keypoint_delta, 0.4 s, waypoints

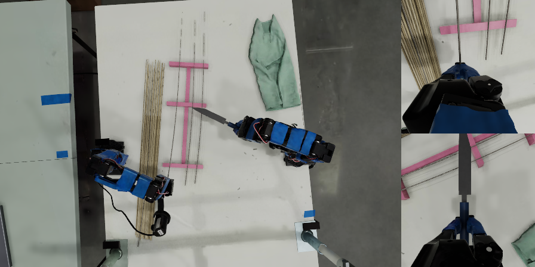R 133 698 63, -28 95 10, 44 3 90, 15. L -91 725 -124, 12 99 -4, 98 -12 -14, 2. Camera 809, 1 100 6, 100 -1 0

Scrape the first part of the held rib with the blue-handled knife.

R501501500508500512495499486 L506546468471504512480499511
